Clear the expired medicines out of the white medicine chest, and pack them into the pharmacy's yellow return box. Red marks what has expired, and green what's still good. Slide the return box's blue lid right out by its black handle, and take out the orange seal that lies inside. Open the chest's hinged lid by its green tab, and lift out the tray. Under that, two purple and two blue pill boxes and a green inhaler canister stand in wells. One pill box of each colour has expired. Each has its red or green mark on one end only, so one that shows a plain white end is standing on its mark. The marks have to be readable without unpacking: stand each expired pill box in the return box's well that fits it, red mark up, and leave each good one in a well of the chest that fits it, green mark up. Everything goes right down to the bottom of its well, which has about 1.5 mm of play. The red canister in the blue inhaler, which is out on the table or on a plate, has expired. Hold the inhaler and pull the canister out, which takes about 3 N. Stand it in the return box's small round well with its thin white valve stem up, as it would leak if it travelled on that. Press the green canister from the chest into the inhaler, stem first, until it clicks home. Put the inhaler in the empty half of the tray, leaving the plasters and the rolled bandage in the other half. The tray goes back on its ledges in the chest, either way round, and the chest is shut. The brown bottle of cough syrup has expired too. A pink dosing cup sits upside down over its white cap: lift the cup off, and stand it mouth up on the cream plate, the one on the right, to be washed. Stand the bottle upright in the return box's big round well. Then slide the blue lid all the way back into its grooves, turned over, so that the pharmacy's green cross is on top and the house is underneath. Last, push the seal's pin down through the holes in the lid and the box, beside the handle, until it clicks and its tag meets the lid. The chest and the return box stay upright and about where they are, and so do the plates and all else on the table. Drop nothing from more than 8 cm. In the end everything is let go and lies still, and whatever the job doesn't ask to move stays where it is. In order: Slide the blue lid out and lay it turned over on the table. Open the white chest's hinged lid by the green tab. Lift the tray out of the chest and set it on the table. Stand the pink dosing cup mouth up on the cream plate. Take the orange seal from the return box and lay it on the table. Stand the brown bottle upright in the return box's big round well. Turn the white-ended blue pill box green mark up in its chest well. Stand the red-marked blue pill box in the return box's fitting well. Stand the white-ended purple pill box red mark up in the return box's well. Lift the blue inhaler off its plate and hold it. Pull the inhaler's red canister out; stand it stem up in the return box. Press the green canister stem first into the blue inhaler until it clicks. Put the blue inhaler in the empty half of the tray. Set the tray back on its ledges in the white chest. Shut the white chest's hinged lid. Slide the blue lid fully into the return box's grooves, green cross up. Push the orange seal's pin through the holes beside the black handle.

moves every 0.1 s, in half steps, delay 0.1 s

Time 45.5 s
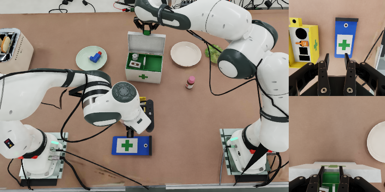C564 R503707451501600507599500488034e584631359 L485717318499600500502500400040e379598298

R499504512
R499502512
R500502510 L504498500
R500502508
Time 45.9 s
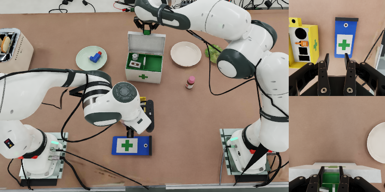C564 R503707452501600507599500488033e584631359 L486718318499600500502500400040e380598298

R500500506
hold
hold
hold
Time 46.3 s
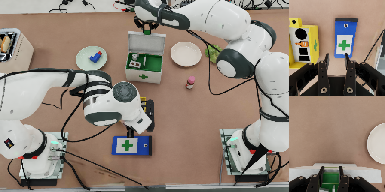C564 R503708453501600508599500488033e584632359 L486717318499600500502500400040e380598298

hold
R498498502502500500522
R498498502502500500522
R498498500502500500522
R498498500502500500515
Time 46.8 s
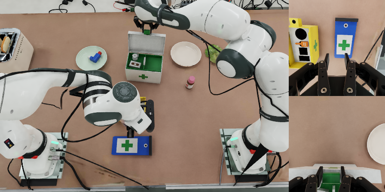C564 R503708453501600509599500489053e584632359 L486717318499600500502500400040e380598298

R500500496
R502498496
R504500496
R504500496
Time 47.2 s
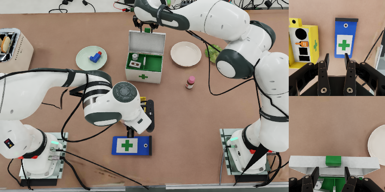C564 R502708453501600509599500489055e583632359 L486717318499600500502500400040e380598298

R504500496
R504500496
R504500496
R504500496
R504478490
R503456486
R501446476498500500477
R501444466496500498477
